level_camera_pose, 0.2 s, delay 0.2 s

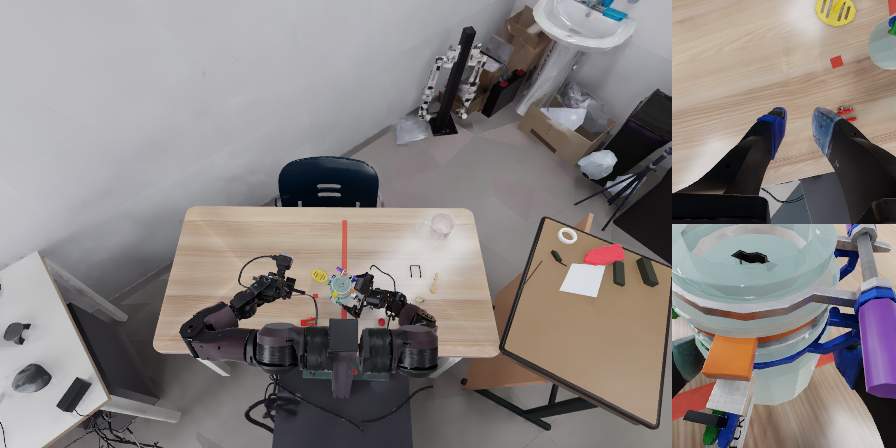R 32 1292 491, -88 34 34, 36 1 93, 89. L -161 1152 461, 12 91 41, 96 0 -29, 19. Camera 1337, 0 86 51, 100 0 0
R508823373412534534536501593089 L460788365512591541596500471019

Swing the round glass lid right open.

R507823372412535533535501593042 L460788365512591540596500471018
